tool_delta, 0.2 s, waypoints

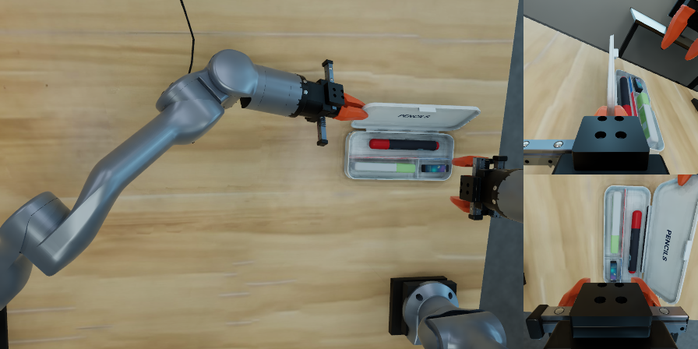R 374 596 -86, -1 100 0, 0 0 100, 51. L 240 663 24, 93 32 -16, -1 -41 -91, 8. Camera 734, 11 99 -12, 99 -11 0

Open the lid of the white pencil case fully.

R499501500500500500499 L503496497500501499495
